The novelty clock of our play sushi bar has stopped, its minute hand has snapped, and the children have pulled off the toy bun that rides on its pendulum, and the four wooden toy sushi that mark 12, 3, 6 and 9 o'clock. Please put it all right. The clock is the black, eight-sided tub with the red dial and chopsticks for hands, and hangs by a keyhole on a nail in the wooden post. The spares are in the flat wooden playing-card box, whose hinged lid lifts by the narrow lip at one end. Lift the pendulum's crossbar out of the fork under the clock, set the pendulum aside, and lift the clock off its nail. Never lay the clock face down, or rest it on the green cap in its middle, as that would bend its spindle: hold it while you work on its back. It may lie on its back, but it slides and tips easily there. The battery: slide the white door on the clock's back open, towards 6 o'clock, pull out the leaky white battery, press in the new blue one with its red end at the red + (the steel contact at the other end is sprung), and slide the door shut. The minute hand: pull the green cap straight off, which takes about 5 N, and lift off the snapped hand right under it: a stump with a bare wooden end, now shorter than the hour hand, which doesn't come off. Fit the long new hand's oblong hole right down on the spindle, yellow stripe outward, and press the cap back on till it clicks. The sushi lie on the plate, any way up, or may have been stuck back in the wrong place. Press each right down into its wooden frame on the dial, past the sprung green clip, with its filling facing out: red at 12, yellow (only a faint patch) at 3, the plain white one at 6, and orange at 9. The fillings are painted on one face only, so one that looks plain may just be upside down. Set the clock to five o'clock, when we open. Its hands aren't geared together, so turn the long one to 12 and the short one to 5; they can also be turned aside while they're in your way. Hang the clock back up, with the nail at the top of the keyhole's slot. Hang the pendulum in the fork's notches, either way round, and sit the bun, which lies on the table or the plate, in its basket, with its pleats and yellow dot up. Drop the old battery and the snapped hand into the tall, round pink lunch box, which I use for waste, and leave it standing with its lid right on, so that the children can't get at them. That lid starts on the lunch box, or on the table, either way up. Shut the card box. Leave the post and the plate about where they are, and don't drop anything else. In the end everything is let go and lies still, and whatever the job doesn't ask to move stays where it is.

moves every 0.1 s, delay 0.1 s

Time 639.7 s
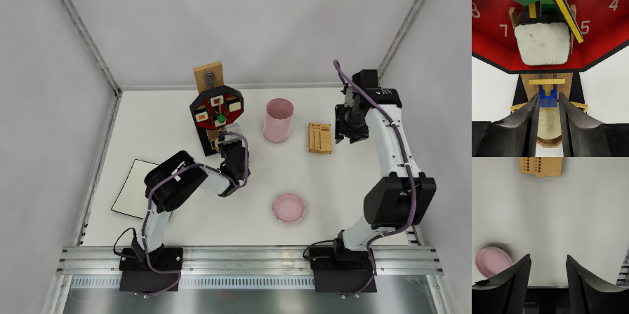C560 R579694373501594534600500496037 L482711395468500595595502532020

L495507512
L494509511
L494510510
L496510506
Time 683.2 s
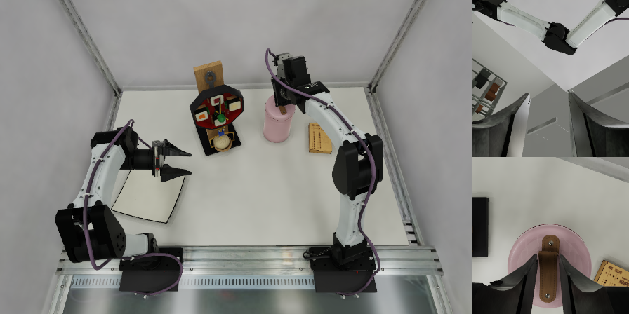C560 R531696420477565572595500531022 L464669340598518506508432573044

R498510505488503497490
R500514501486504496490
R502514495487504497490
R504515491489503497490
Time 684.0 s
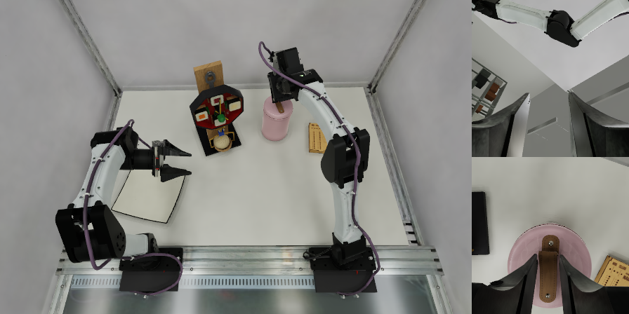C560 R530700423480575563596501528022 L464669340598518506508432573044

R504510495495502498490
R504508494496502498490
R504509494496502498490
R504509494496502498490
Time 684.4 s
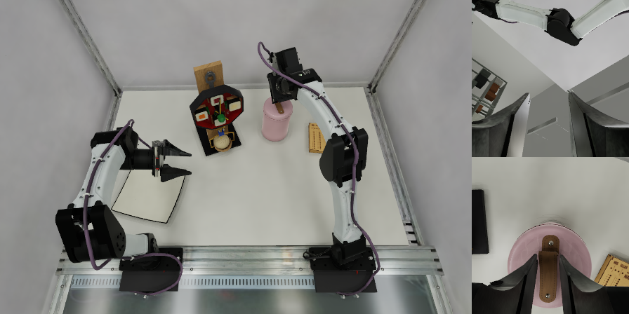C560 R530700423481576562596501528022 L464669340598518506508432573044

R504508494496502498490
R504508494496502498490
R504508494496502498490
R504508494496502498490
R504508494496502498490
R504508494496502498490
R504508494496502498490
R504508494496501498490
R504508495496501498490
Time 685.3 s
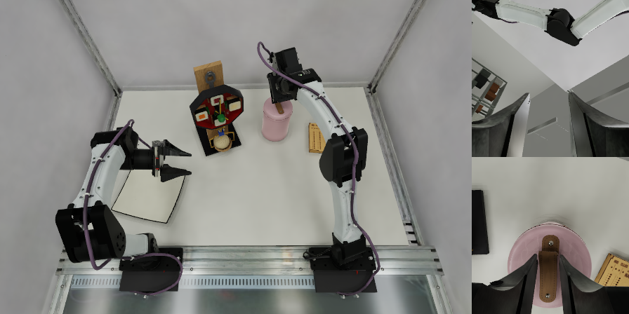C560 R530700423481576562596501527022 L464669340598518506508432573044

R504508495496500498490
R504508495497500498490
R503508496497500498490
R503508496497500498490
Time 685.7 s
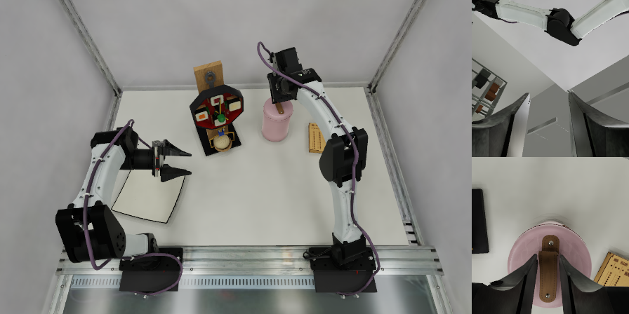C560 R530700423482576562596501527022 L464669340598518506508432573044

R503508496497500498490
R503508496497500498517
R503508496497500499517
R503508496497500499516
R502506499
R501504501
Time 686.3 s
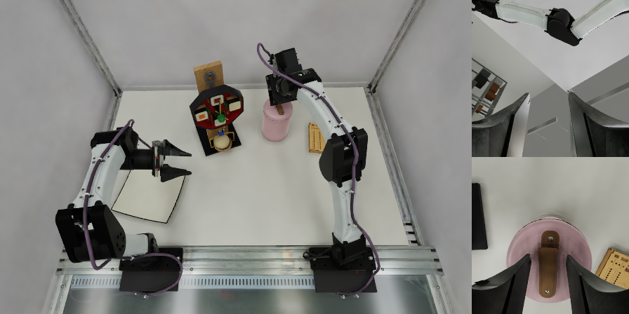C560 R531701421483578560596501527037 L464669340598518506508432573044

R501503502
R501503502
R501503502
R500503502
R500501503
R500500503
R500498503
R500495503
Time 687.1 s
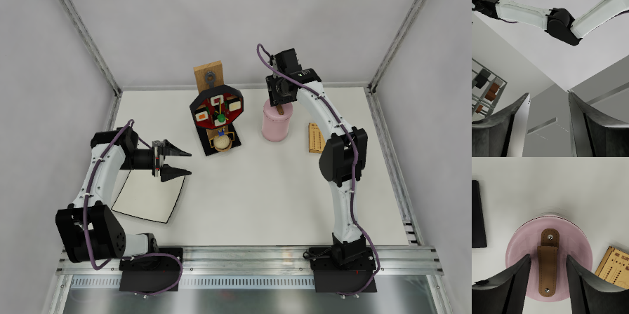C560 R531702421483579558596501527037 L464669340598518506508432573044

R500493504
R500491504
R500490505
R500490505
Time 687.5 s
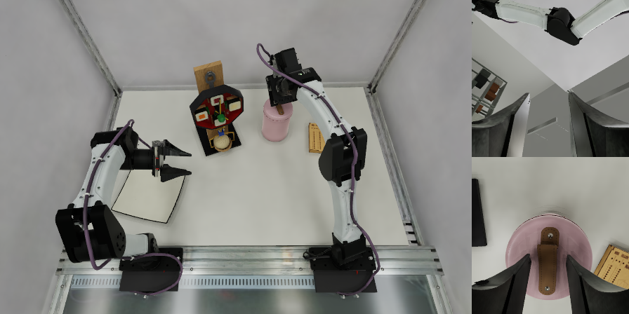C560 R531701420483580558596501527037 L464669340598518506508432573044

R501484499
R503478494
R505470487
R506459482504500501500
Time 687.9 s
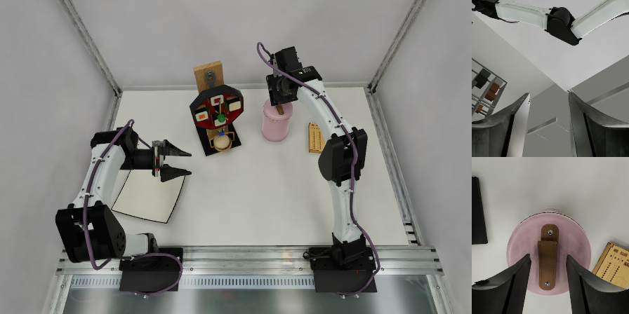C560 R532701419484581556596501527037 L464669340598518506508432573044

R507448478505500502500
R507438476507500502500
R505444482508500503500
R502457489508500502500
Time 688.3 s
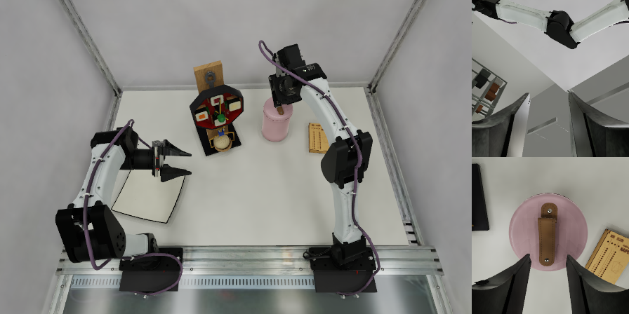C560 R533694414484582555596500527037 L464669340598518506508432573044

R501472494506500502500
R501481498505500502500
R501483499504500502500
R500482500505500502500
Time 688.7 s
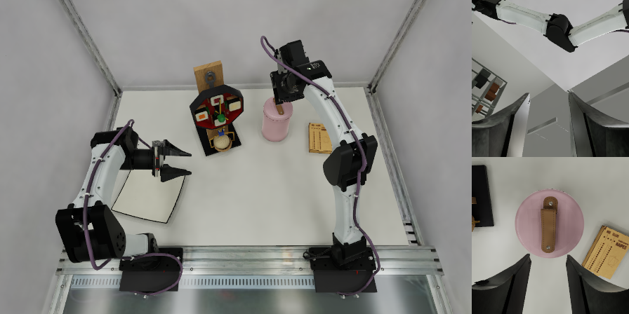C560 R533690412484581556596500527037 L464669340598518506508432573044

R500482500505500502500
R500482501505501502500
R500481501506500502500
R500481502506500502500
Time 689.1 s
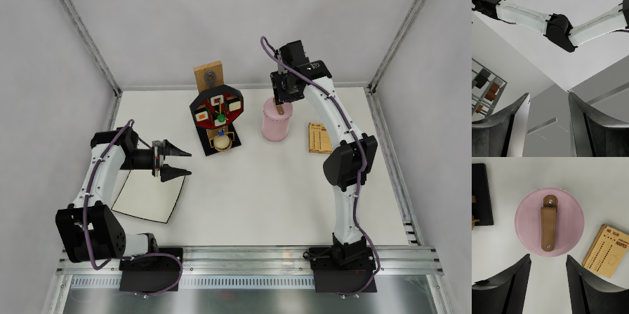C560 R534690411484582556596500527037 L464669340598518506508432573044

R500481502506500502500
R500482502506500502500
R500481502506500502500
R500482502506500502500
R500481502506500502500
R500481502506500502500
R500481502506500502500
R500481502506500502500
R500481502506500502500
R500482502506500502500
R500483502506500502500
R499485502505500502500
R499489503504500501500
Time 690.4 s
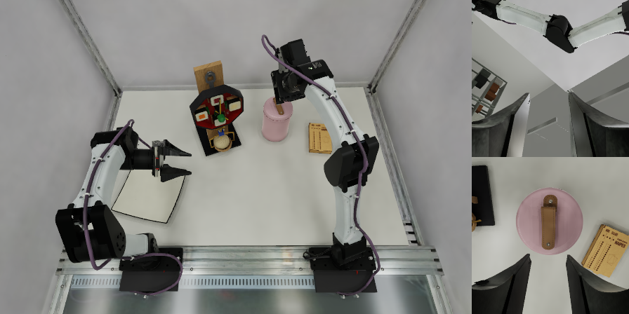C560 R534687411484580557596500527037 L464669340598518506508432573044

R499494503
R499495504
R499496503
R499497503
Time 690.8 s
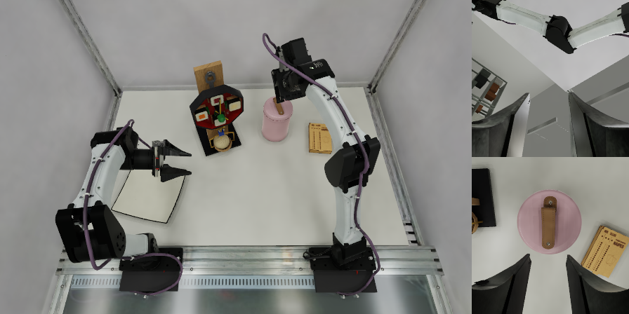C560 R534686411484579558596500527037 L464669340598518506508432573044

R499497503
R499498503
R499498503
R499498503
R499498503
R499498503
R499498503
R499498503
R499498502
hold
